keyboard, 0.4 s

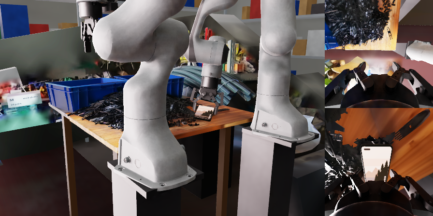R 192 312 1279, -16 98 -12, 96 13 -25, 85. L -237 33 1014, 1 100 0, 58 -1 -81, 85. Camera 337, 0 23 97, 100 0 0

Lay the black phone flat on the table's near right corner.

R> r1 x44
